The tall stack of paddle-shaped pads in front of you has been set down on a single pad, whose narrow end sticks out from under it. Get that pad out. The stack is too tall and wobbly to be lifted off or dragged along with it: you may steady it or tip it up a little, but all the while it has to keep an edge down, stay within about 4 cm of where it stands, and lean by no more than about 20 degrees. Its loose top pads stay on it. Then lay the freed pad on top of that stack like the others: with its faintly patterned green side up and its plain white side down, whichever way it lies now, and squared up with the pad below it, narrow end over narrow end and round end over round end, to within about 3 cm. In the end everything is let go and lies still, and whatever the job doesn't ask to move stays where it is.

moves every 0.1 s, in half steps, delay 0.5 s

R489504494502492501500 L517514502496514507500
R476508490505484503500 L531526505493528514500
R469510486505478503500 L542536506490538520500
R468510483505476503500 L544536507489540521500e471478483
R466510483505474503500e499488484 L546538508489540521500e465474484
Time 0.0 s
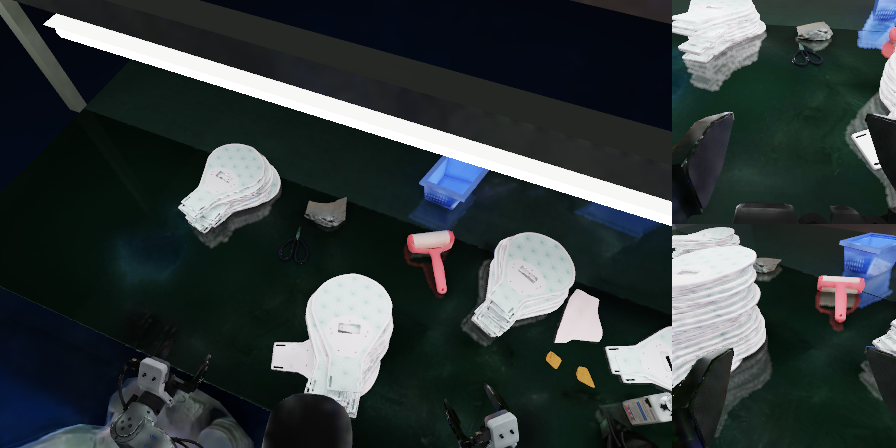C560 R566720283466526590594505534082e551721211 L427724303535530589593496465082e436733239

R466512483505476503500e500484482 L552534509491542518500
R464508483506474505500 L551534511492542516500
R463504485508474506500 L547536509491540518500
R464506483508474506500 L544536507490540520500e467472517
R464506483509474505500e506486488 L544536507490540520500e466468518
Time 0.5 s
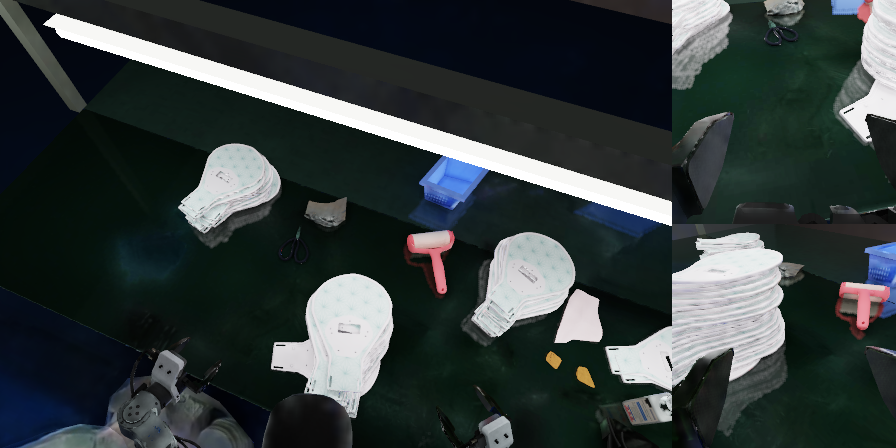C560 R561722280453522586588505547082e549722210 L435732303550544575582504443082e433731237

R465508484507476504500e512480486 L546534506491540518500
R464506483508474506500 L548536507490540515500
R464504486510476507500 L544534507491540518500
R465506484508474506500 L539538507489540521500
R466508483506476505500e513486496 L540538505489538521500e485472551
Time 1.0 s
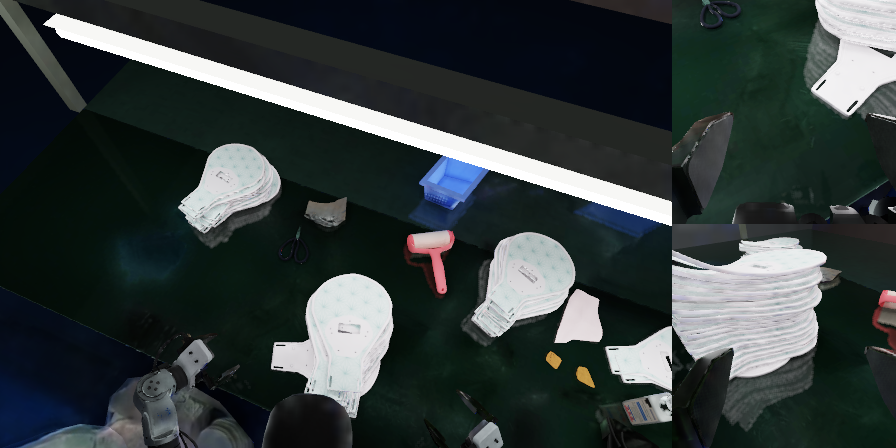C560 R553724277437517576578505563082e549720209 L444740305562558553559509420082e427727240

R466510483506476505500e517482493 L540538505489538521500e489470553
R477504488506484505500 L526524502494524512500
R480500492506486505500 L528522503494522508500
R480500490504486505500 L522518505495522509500
R479502489504486505500e517484498 L521516511496524512500
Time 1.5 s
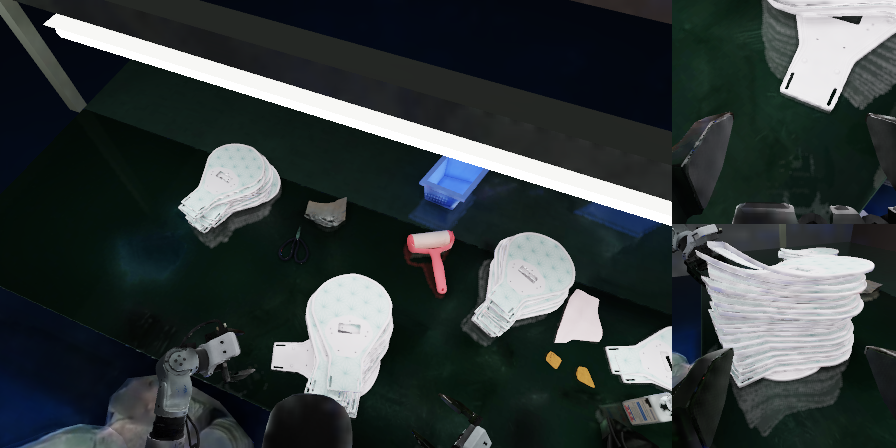C560 R546726274425512565566504575082e550719208 L454747306567568530534508406082e424723247

R486500493504490502500e521478495 L512512506497514510500e498482526
R488500494503492504500 L510508507498512508500e497480523
R488498496504494505500 L513506505498512504500
R491498495503494504500 L516504508499512502500
R492498494503494504500e521480499 L513502509500510504500
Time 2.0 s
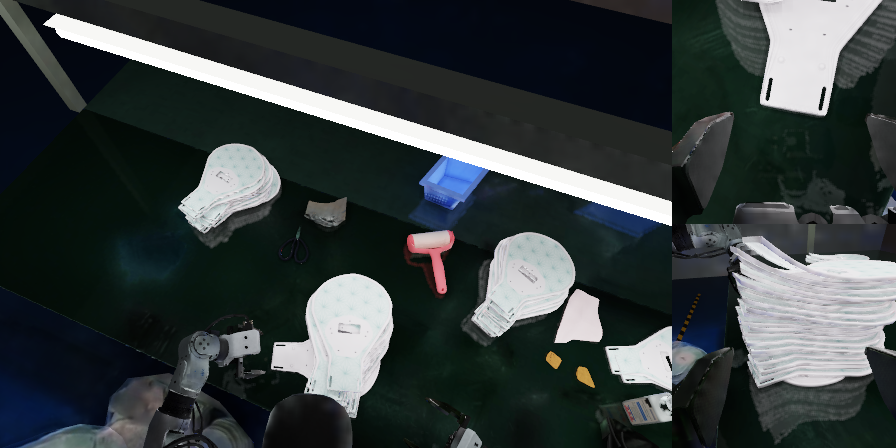C560 R541728271416508554554502584082e553717208 L461754306563577510511504401082e423719257

R492500494503494504500e525474499 L511502510502510505500
R491500495503494504500 L511502510502510505500e502486522
R492498498503496506500 L508500511502510505500e500482522
R494498499 L507498508
R498496499e511490501 L505494507
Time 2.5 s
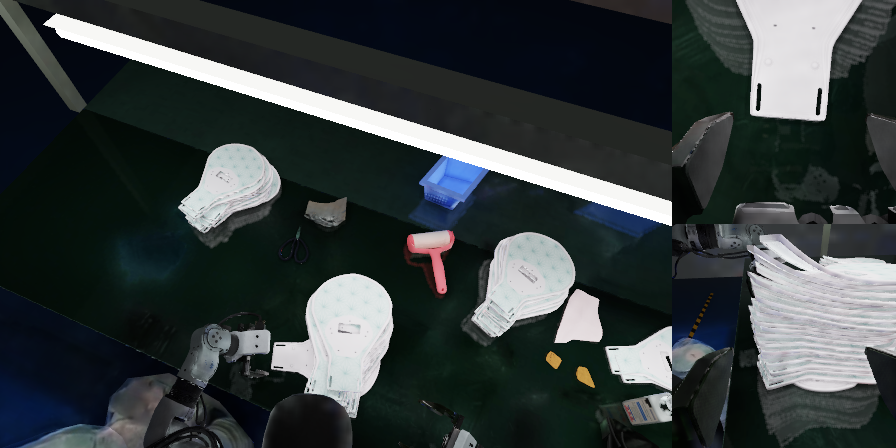C560 R539728270414507550550501587082e555715208 L463756306560580502502501400082e424717261

R500496500e509488500 L502490510
R500496500 L501488512
L500486513
L500486513
L499488511
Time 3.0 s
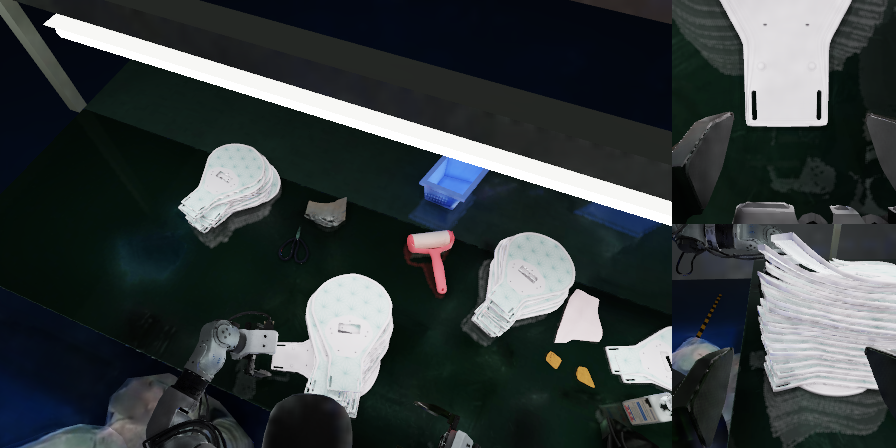C560 R537729269411505546546501589082e558712208 L465759306556583496494499400082e425716265

L501492507
L500494504
L501496503
hold
hold
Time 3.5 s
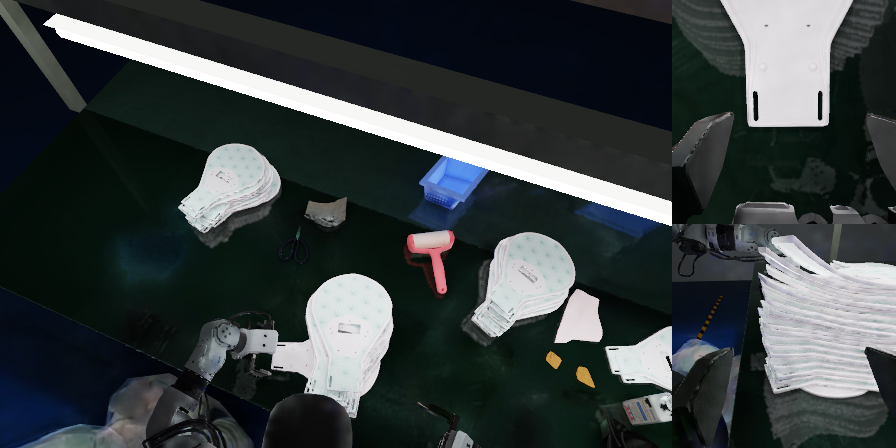C560 R537729269412504546547501589082e559711208 L465758307556583497495500400082e425715265

hold
hold
R477514513499510497500 L506510501
R453528525499520497500 L513518500500498500500
R435540530498526495500 L517526502
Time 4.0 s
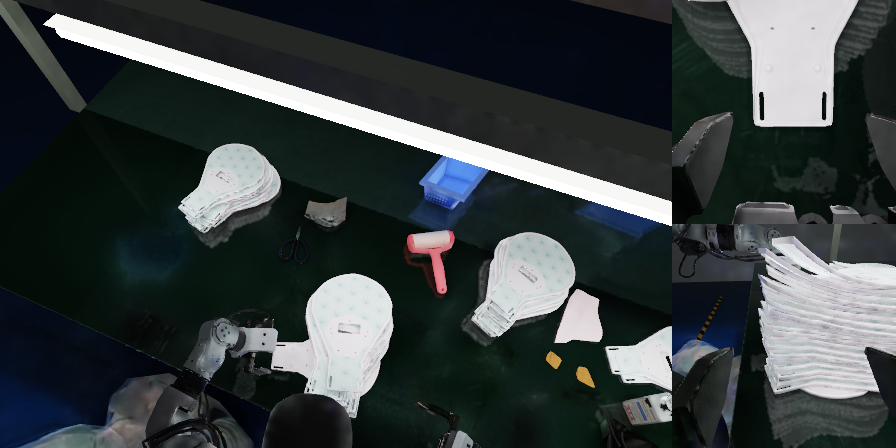C560 R537728269411504546546501589082e557712207 L465757307557582498495501400082e425716265

R449530521497518496500 L512522499
R447530520496516495500 L512524499
R440534525496518495500 L512526499
R432538528498520495500 L514528498
R428538526498514495500 L514528498
R425536524497508496500 L514528498499500502500
R427532519 L510526498
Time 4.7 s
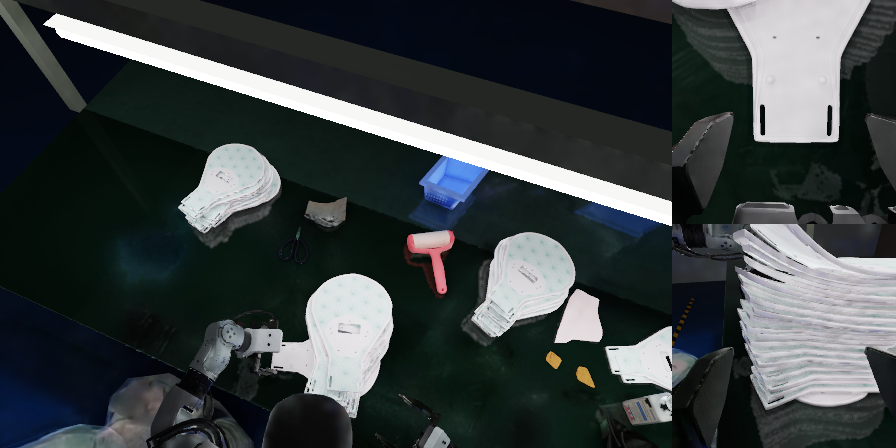C560 R528734275420506560561501580082e551715205 L468760308558582498496501400082e427717266

R434526515 L508524497
R453518516 L504518497
R466512518 L504512497
R481502519 L502508496
R489494521 L502506496
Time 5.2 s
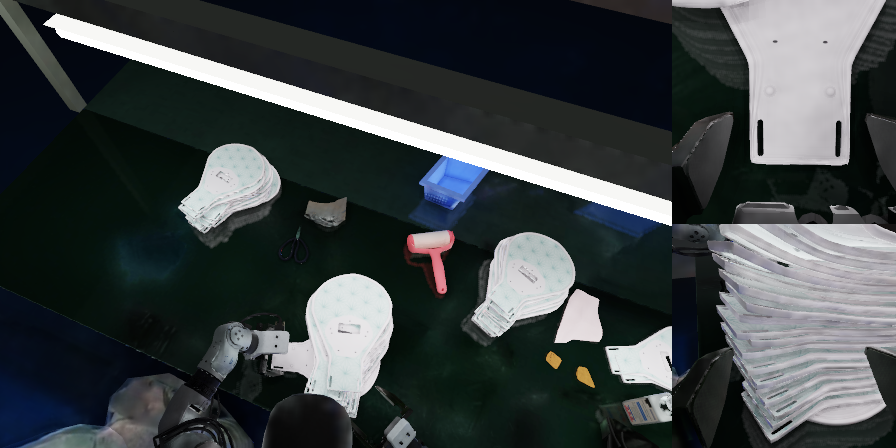C560 R515741281429508570570501571082e542720205 L471765308558582498497501400082e429720266

R493484521 L501506498499502502460
R496474525 L502506496499502502460
R499464529505506503500 L499504497499500502460
R501454532508506502500 L502504496500500500460
R503452533510508503500 L501504498500500500460
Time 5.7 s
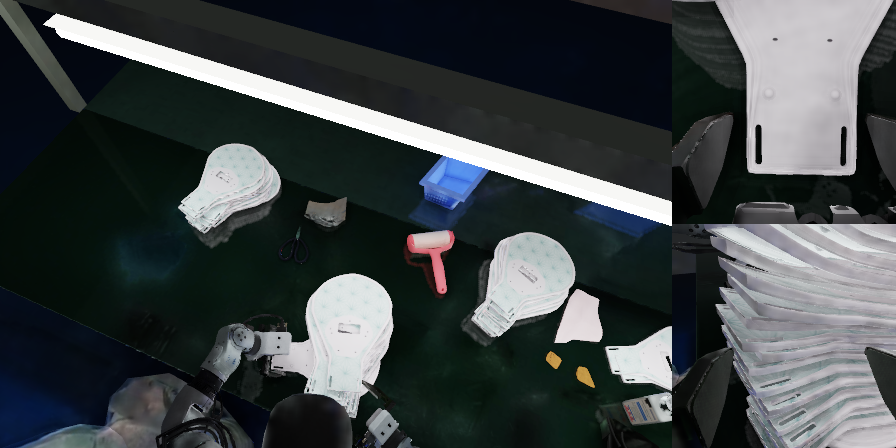C560 R508744284427511567568502573082e540724208 L472767308558582499497500400082e430720267

R507454531510508503500 L501502498
R506464528507508504500
R506472523505508503500
R505474521505508503500
R506470523508508502500
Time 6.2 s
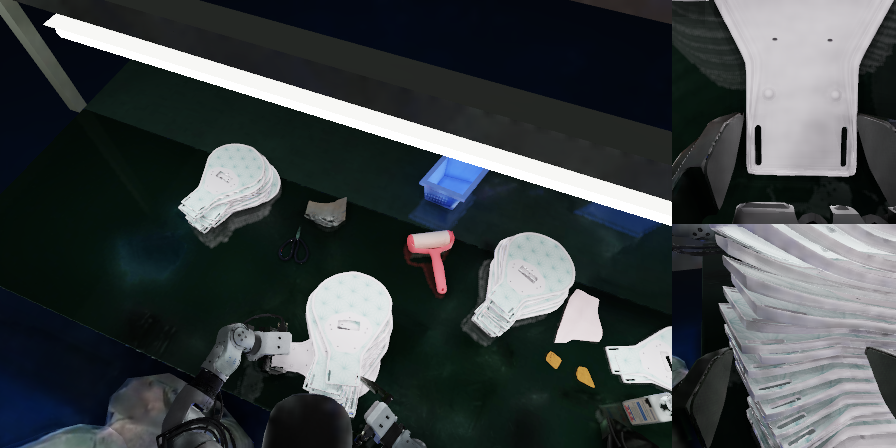C560 R507740286425513565566502575082e541725210 L472767308557582498497500400069e430721267

R507466526510508503500
R506464528512508504500
R507464526512510502500
R506470523511510501500
R507474522511510501500
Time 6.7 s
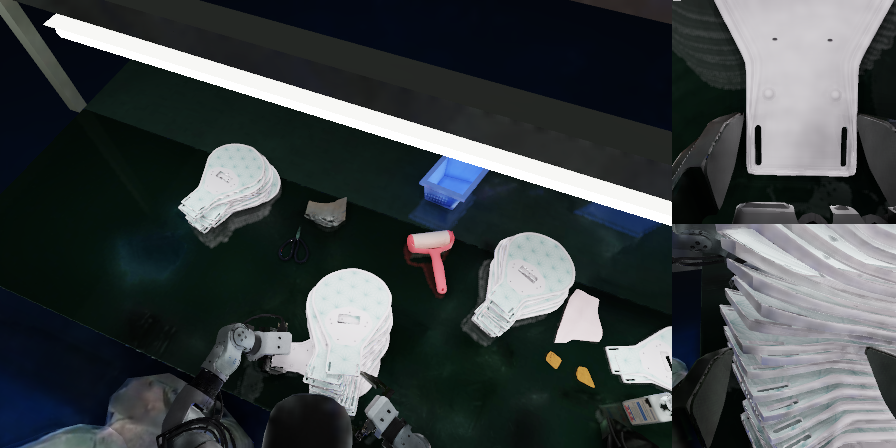C560 R508738287425514565566504575082e542725211 L472767308557582499497501400069e430721267

R506478519510510503500
R508478520510510503500
R508478520510510503500
R506478519510508503500
R506478519511508501500
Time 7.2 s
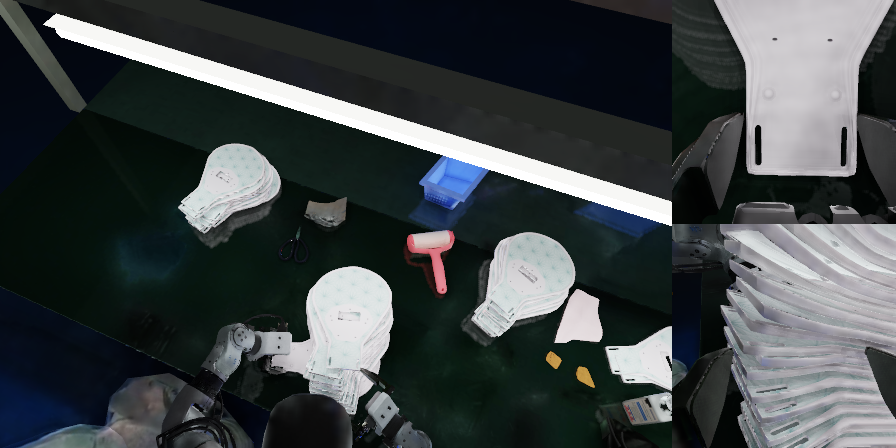C560 R507736289425514565566504575082e543726212 L472767308557582499497501400069e430721267

R506478519511508501500
R506478519511510501500 L477500484500496500490
R506480519511510501500 L455496470500490500490
R506480519511508501500 L426496455497484501490
R506480519511508501500 L412494452497478501490
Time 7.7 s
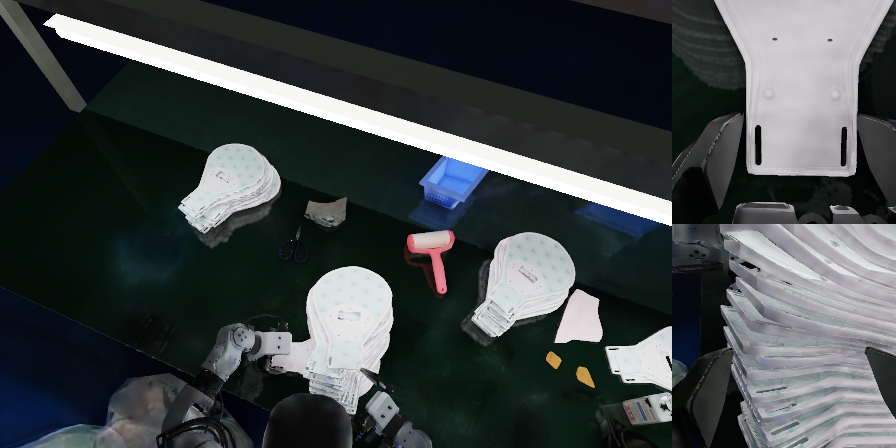C560 R508736289425514565566504575082e543726212 L472767308557582499497501400069e428720265

R506480519510508503500 L400492453497472501490
R506480519510508503500 L399492452498470499490
R506480519510508503500 L396490453500468500490
R504482518511508501500 L399488457502466501490
R504484518511508501500 L402482463504466502490
R505488516511510501500 L404480468504464500490
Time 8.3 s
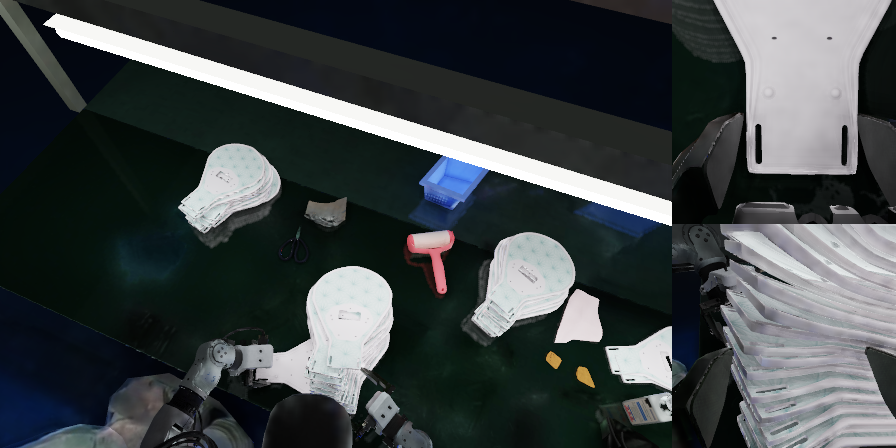C560 R508736289425514565566504575082e543726212 L459767298558582505507501400069e421716254

R503498511510510503500 L421466484512474502490e497474449
R502508505510510503500 L437452496519484503490e501478455
R500518500509508500500 L459432515528498508490
R501520498509508500500 L468422522532508512490
R500520496511508501500 L476414528536514514490
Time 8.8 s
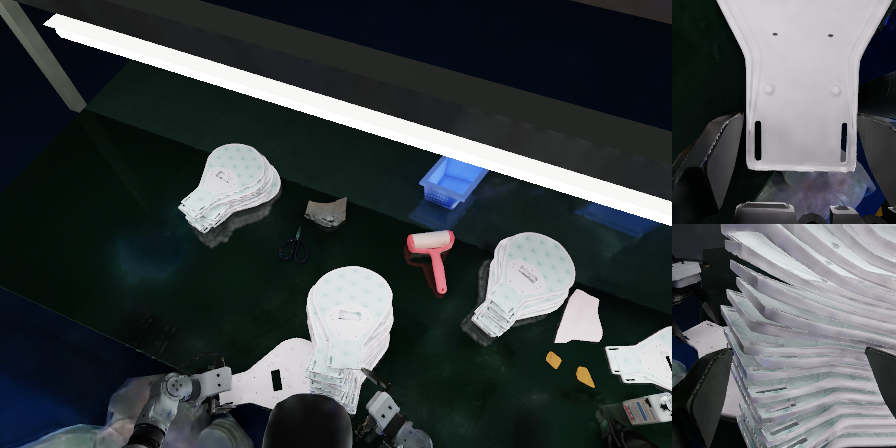C560 R508736289425513565566504575082e542725211 L438767285554583516530499405069e415707239

R500518496512508504500 L477406535541516517490
R508506488513506505500 L474398541545518521490
R516498481513504505500 L473394543546520524490
R538484479508502502500 L474394545547520527490
R549472478 L476396546548518529490
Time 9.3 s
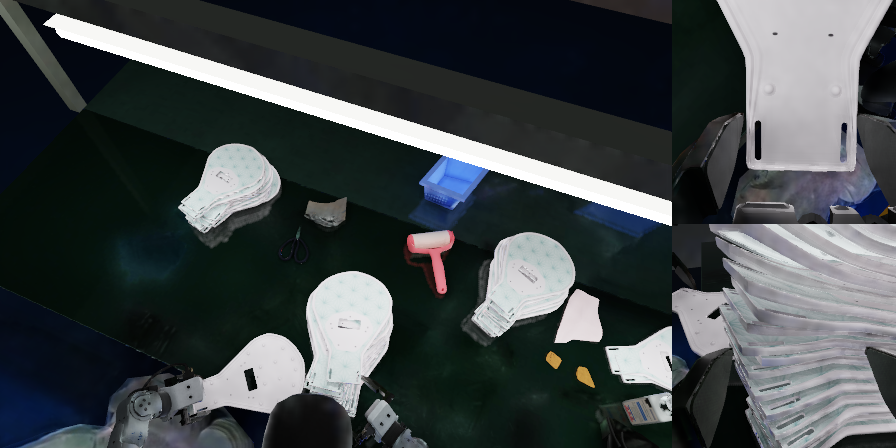C560 R508744285426515566567504574082e541724209 L428756285548582531533516407069e415702230

R563446496 L481402549548516534490
R569430511504500500500 L486404553549514536490
R568422521 L491408556550514539490
R565420527503500499500 L497408559549514541490
R547420544505498496495 L504412558549514544490e495508522
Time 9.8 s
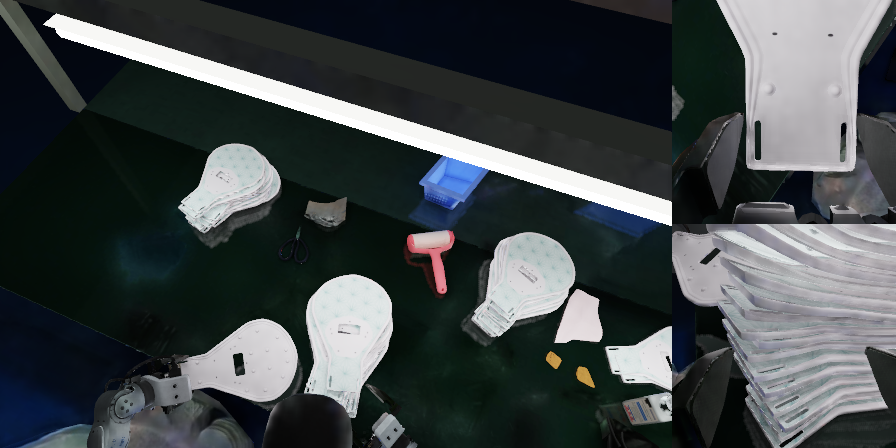C560 R515744281428511569569500572082e543721207 L423736294540576551514550414069e415699227

R531420561506496489495 L510414559551514545490e494508524
R508420581507496486492 L518418557553516545490
R495422592506498483494 L522424554551516549490
R486426596506498480491 L531422554553516550490
R484434593504498479494 L536426552553516550490
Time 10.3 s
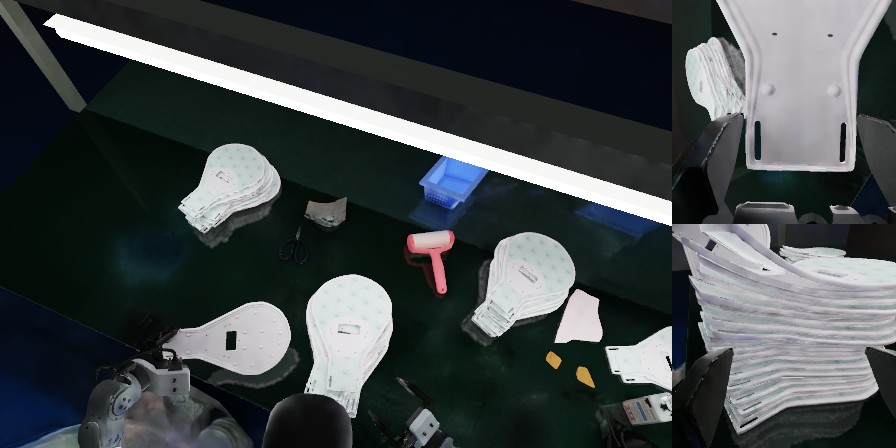C560 R529729285428512568568497573080e555716210 L421718306527564572486576437069e415698230

R470444584507496474493 L544434545551516549490
R460458578507496470495 L550438542551516549490
R443468567509494462494 L555440537551516549490
R434476563509494457500 L556440536551516549490
R429482560510492454494 L555446528549516545490
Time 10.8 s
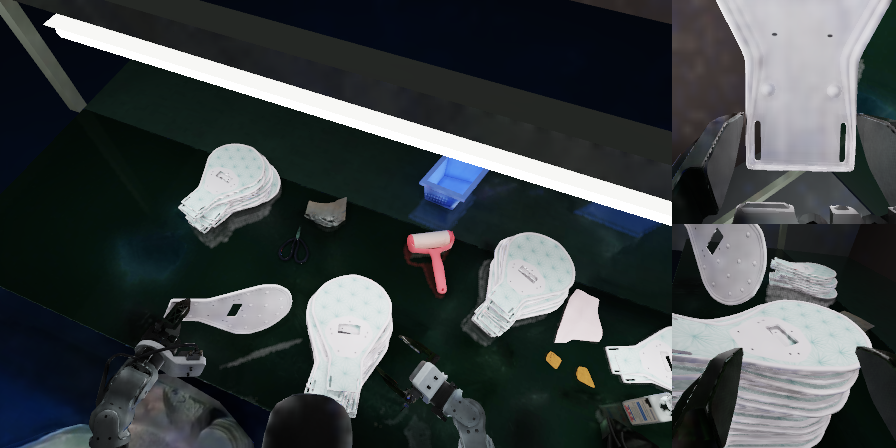C560 R527710305426517565562480576068e569711231 L428702319520539590450583475069e414699235

R429486563511494452500 L556450522549514541490
R436486568512496450494 L553458514545512535490
R436484568514496451500 L552462509543512531490
R449484564513498457500 L543468504535510527490
R457480557515500463500 L537468503531508523490
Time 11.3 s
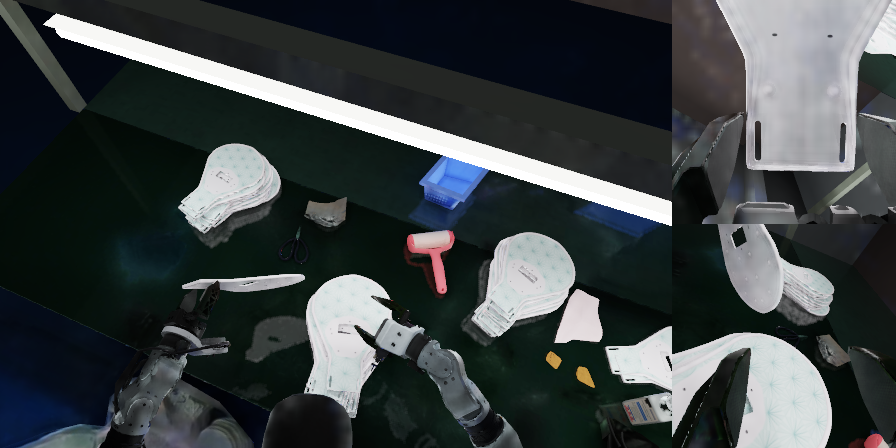C560 R511698319426531560545456578058e570700258 L441690327525513596422561512069e413696241

R470478550513502471500 L529470504527506518490
R476474542514502478500 L528472503526504516490
R491476531511502488500 L512478502518502509490
R497476519509502496500 L504482502512500504490
R500474513509502500500 L495484502507498499490
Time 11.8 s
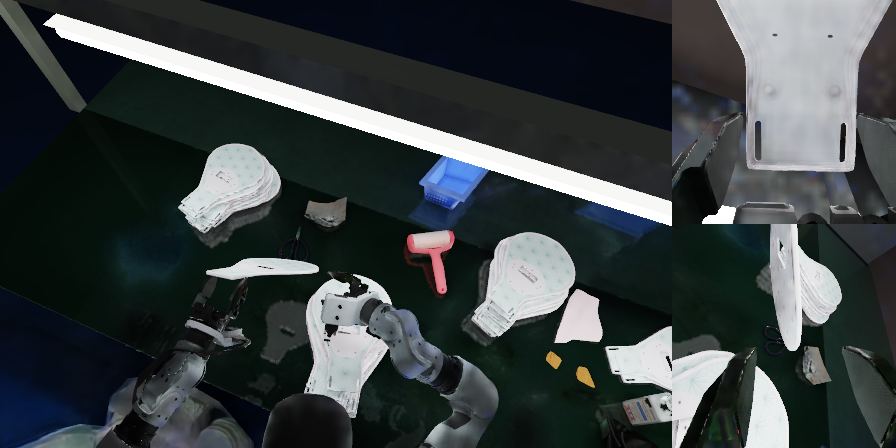C560 R495695330434549556520439577053e559688278 L452685329535494594413535534069e413692246

R497470510511502501500 L495484502507498499490
R497470510511502501500 L495482502507498499490
R498470508511502501500 L494484503505498498490
R501478507506502501500 L495486502
R500484504 L497488501
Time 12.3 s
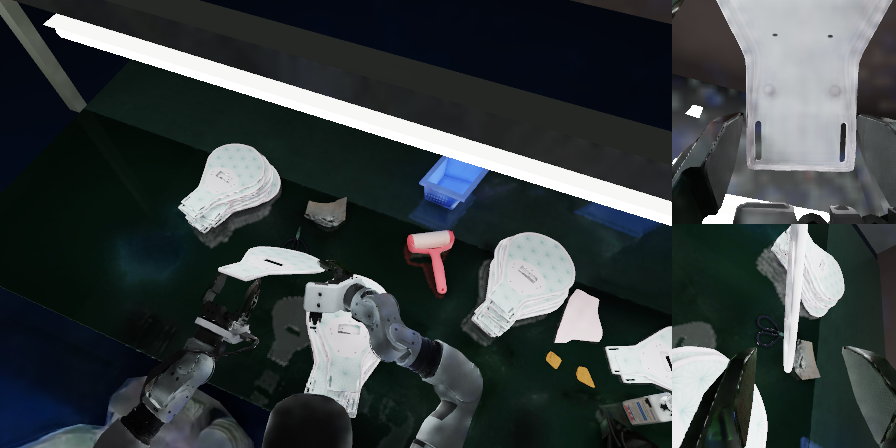C560 R492696334439555557513436576053e552683282 L456684329539489592412525540069e413689248

R501490503 L500492500
R500496500
hold
hold
hold
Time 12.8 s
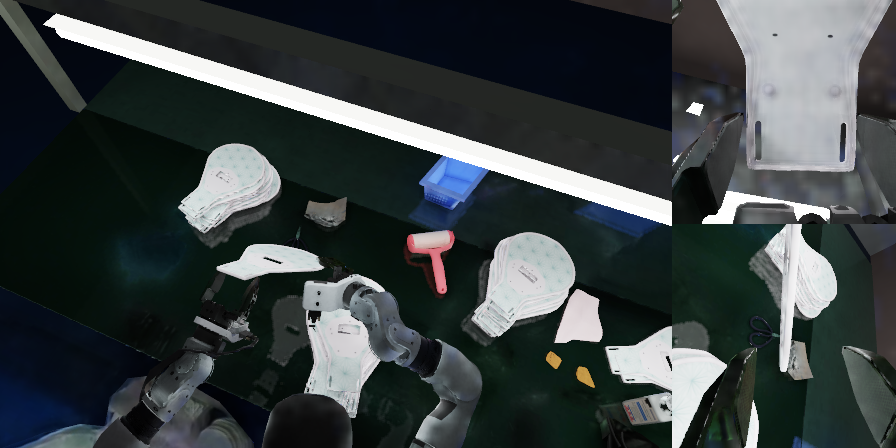C560 R491693335439553559513434574053e552683282 L456682330538487592412524540069e413689248

R486516509499502502488
R476528517498504504488
R475536523498504504494
R487534520497506501500
R488526519500504500491
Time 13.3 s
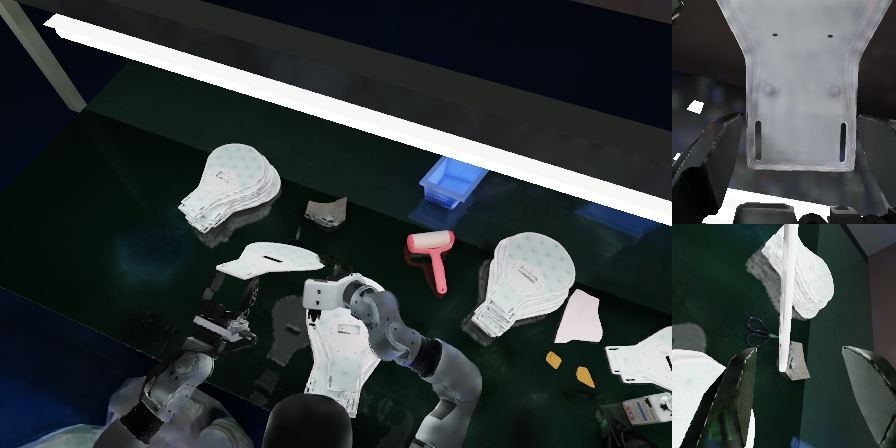C560 R491692335439553559514433573053e551683283 L456681330538487592412524540069e414689248

R485520515500502500491
R488518514500500500495
R491516513
R492514512
R492514512
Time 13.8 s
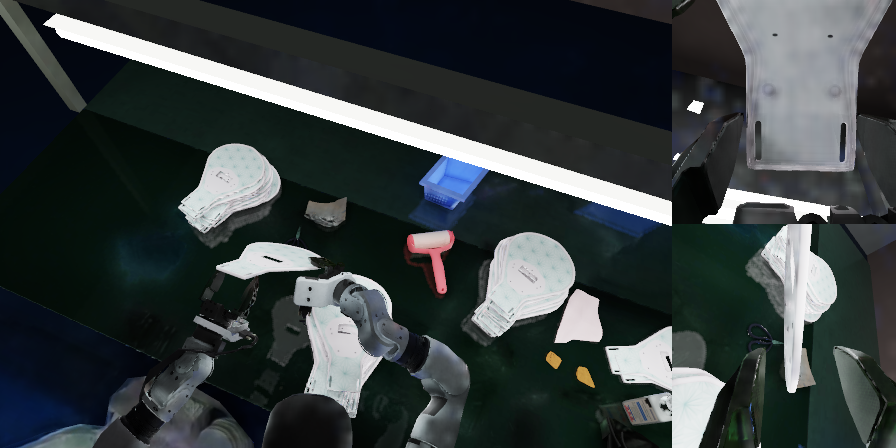C560 R486697338439551560517434573038e548686285 L456681330538487592412524540069e414689248

R494512508
R493510505499500497467
R493508505499500497467
R495506504501500498482
R499504502501500498494
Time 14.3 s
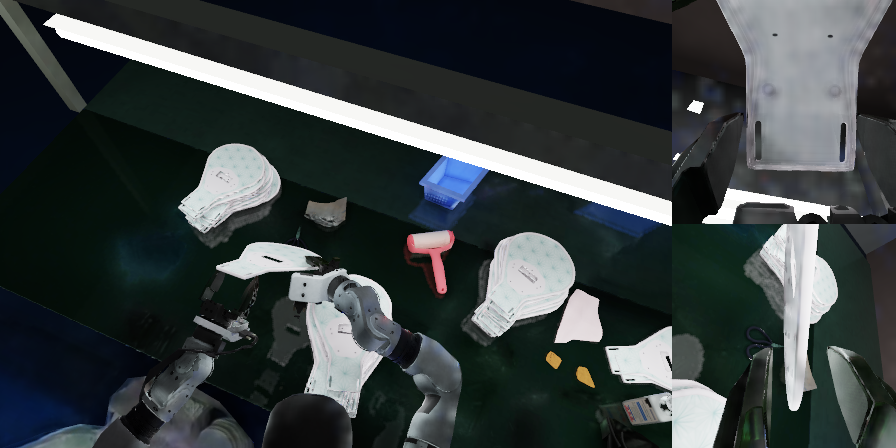C560 R484700341439551560517434574033e545687286 L456681330538487592412524540069e414689248

R500504500501500498494
R501504503501500498494
R501504503
hold
hold
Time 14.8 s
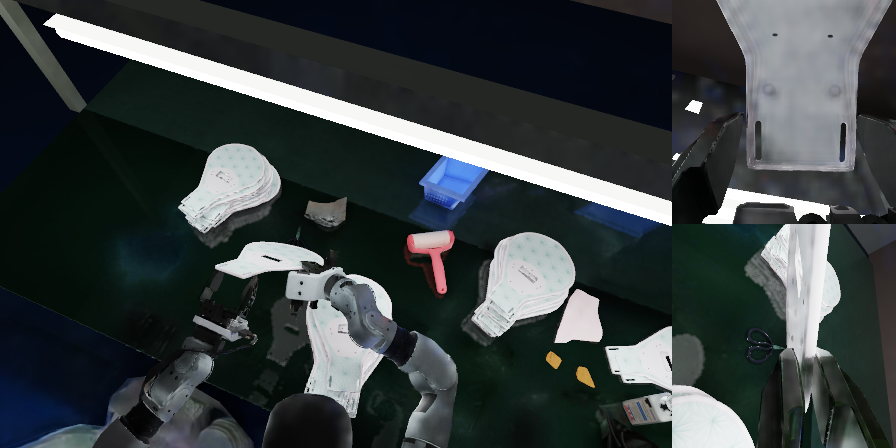C560 R483701342439552560517435574007e543687286 L456681330537486592411524540069e414689248

hold
hold
hold
L497498496500500500514
L497496494500500500514
L485486477502500501511
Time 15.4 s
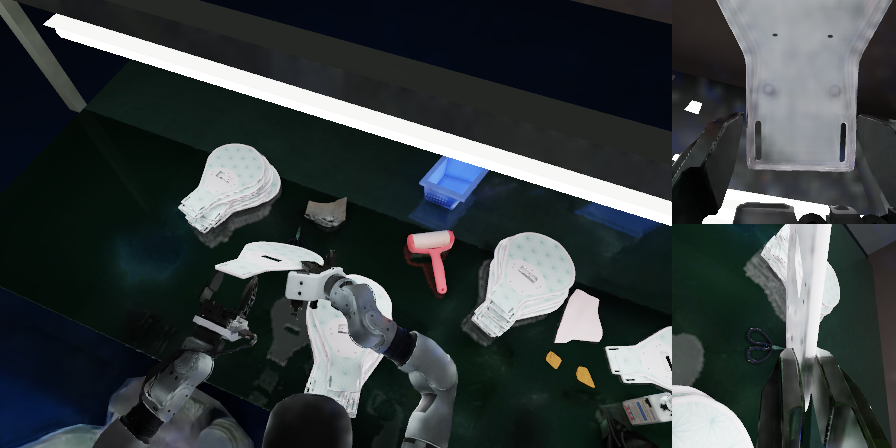C560 R483701342439552560516434574007e543687286 L455681330537487592411524539069e413689248

R496494498 L471490465
R497494496 L456482450
R499494497 L452478444497498505500
R515498488510494503494 L443486457
R534502482517490502494 L440496473495500504500
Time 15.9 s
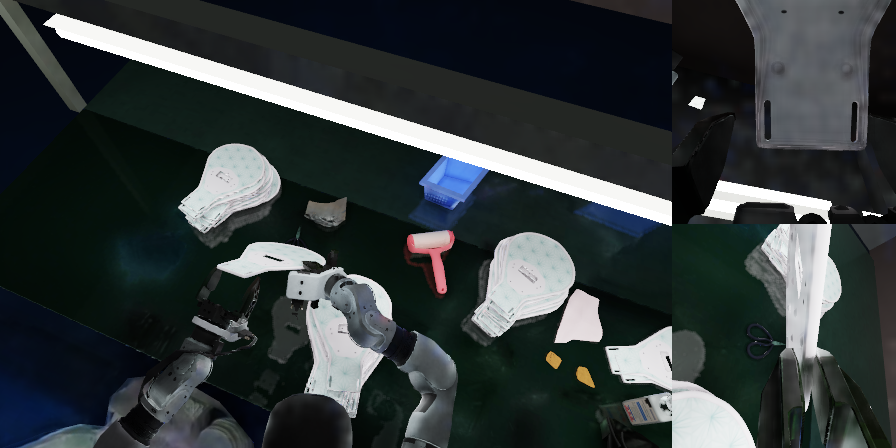C560 R484702342440553560516435574007e544687286 L455679329538484591412525541081e413690247

R558506467530480500494 L438508493494500503500
R567502453539470498494 L440516503493498501500
R576504445546466499494 L450518506495496502500
R567498440547462500494 L453520507495494502500
R567494440549460501494 L468518506493496501500
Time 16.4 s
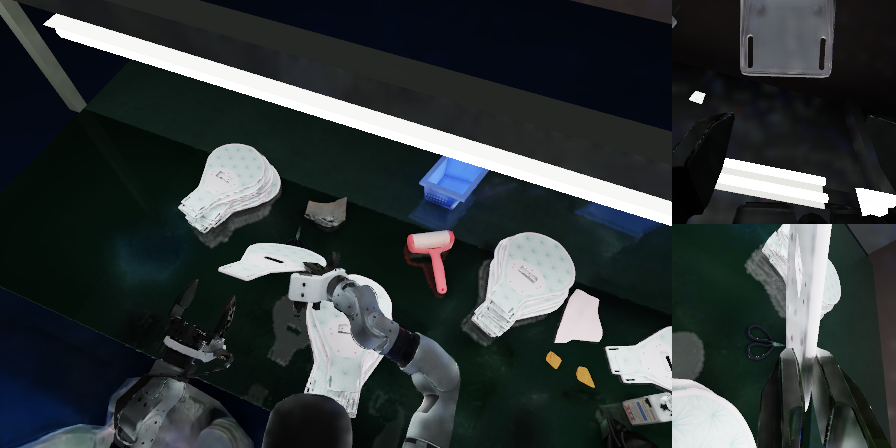C560 R487703341439551561515433572007e549689283 L445674318539483591412523542081e414700237

R571494442549462501494 L479518505494496499500
R568500447544466502494 L488516505494496499500
R562504453539470502494 L493516505494496499500
R547516466530478502494 L493518505493496501500
R539528477522484500494 L493518505493496501500
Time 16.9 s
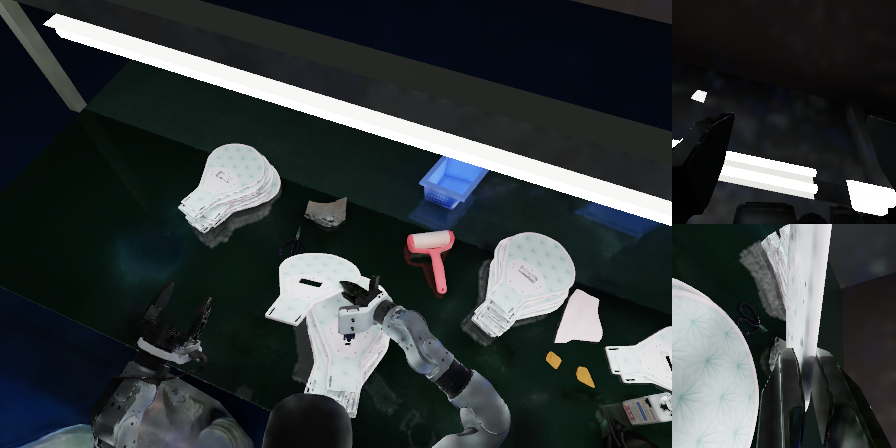C560 R507707331428535560501414551007e567695268 L436674318539483590412523542081e414701234

R526534484515488501494 L495512504496496500500
R524540488512492502494 L496508503
R517526493507496504494 L497506501
R511512497
R506498501
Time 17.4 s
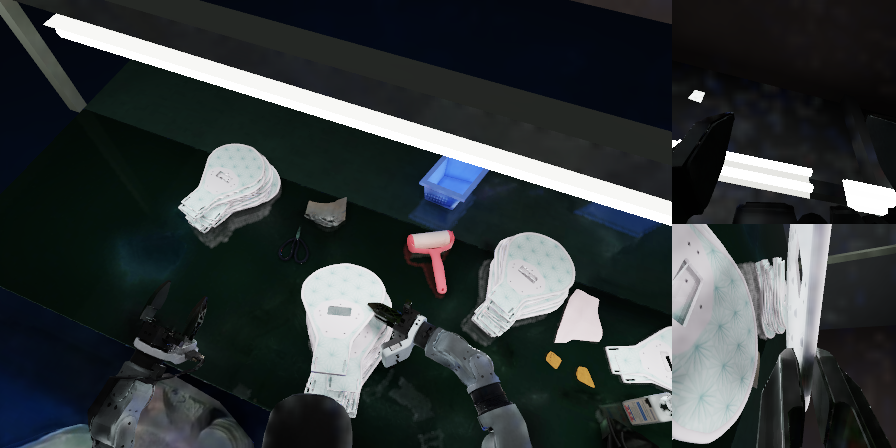C560 R520711322417521551492404525007e573697257 L435675318538484591412524541081e414701234

R504496502
R502496501
R502494501
R502494501
R502496501
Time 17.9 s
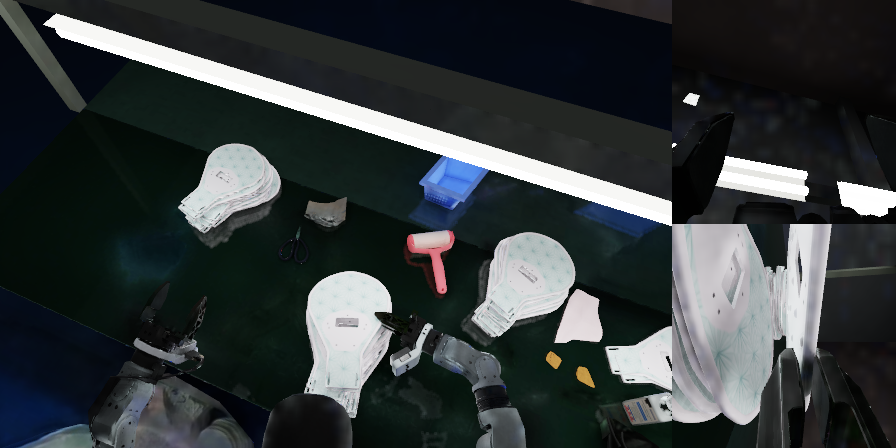C560 R522717320414518548490402519007e572700257 L434676318537485592411525540081e414701234

hold
hold
hold
hold
R500508500
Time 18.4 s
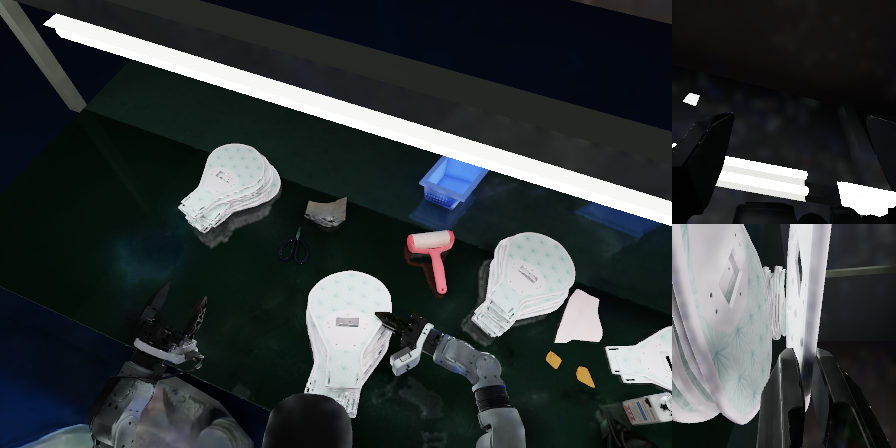C560 R523716320414517549492402519007e572700257 L434676318537485592411525540081e414701234

R500516500500502500494
R501520503
R500516500
R500514500
R498516499
R498518499499500497494
R498520499
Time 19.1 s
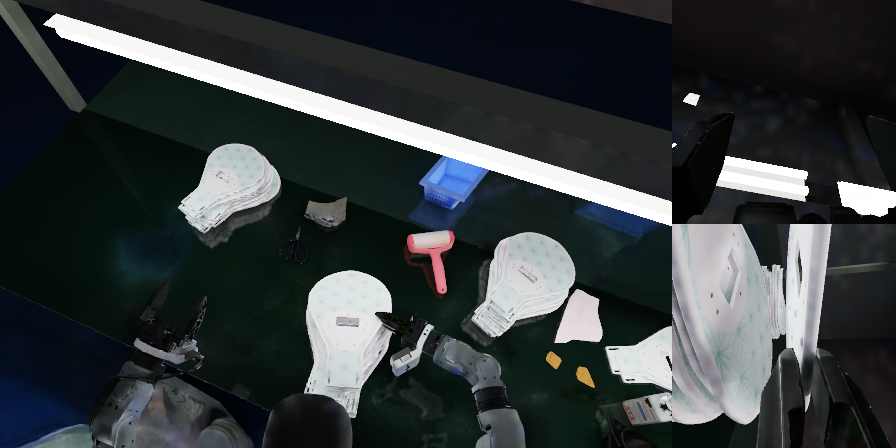C560 R523718321415516550493402520007e572701257 L434676318537485592411524540081e414701234

R498514499
R496508498501500498516
R498506499501500498516
R496508498499500497512
R497508496
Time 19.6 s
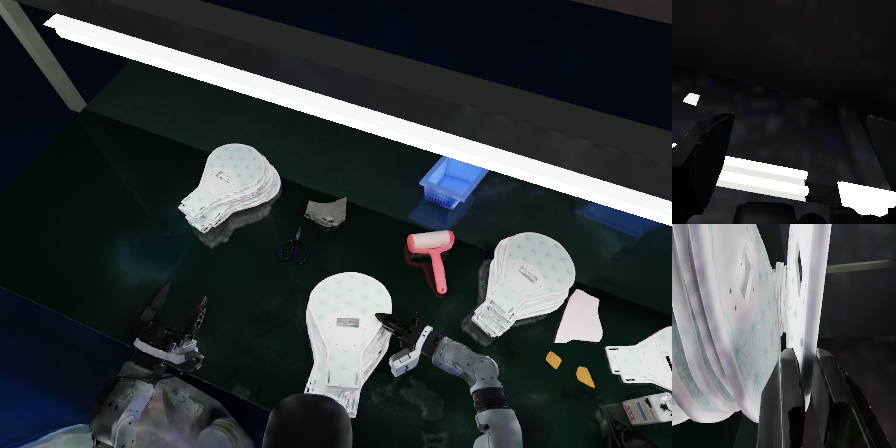C560 R523720321415517551493402520007e571702257 L434676318537485592411524540081e414701234

R497508496
R499508497
R501506498
R500504500
hold
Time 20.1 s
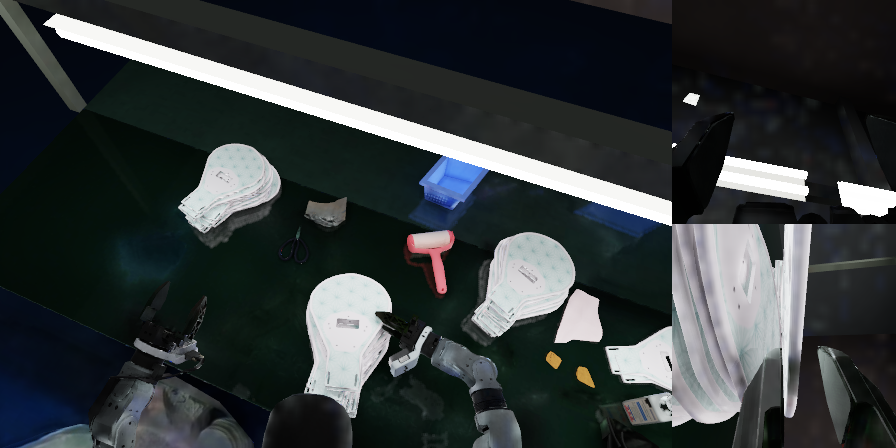C560 R523720321416516551494402519021e571703256 L434676318537485592411524540081e414701234

hold
hold
hold
R520498488
R539494477
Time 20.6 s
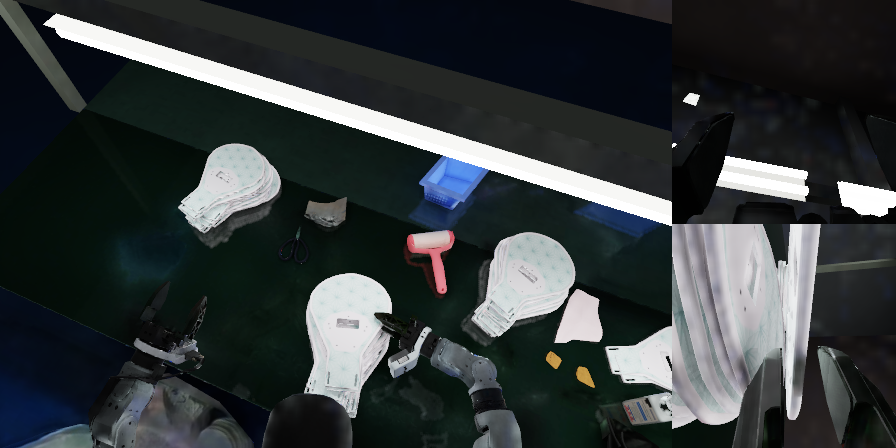C560 R523721321416517551492402520021e572703256 L434676318537485592411524540081e414701234

R551484468499500497500
R552472469
R546456463496502491518
R542442463492504489518
R538436461489506486524
R533432463489506487515
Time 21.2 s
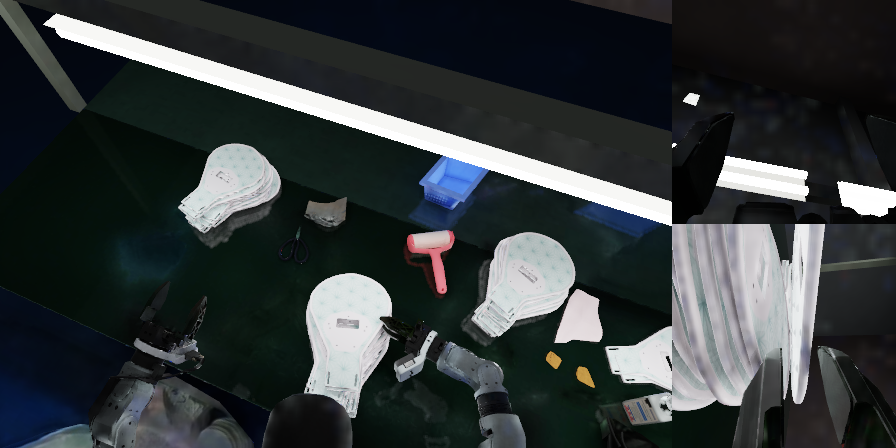C560 R528721317416519551491403521021e573699253 L434676318537485592411524540081e414701234

R518452478494502495508
R502472492
R497488501
R504494502
R504496502
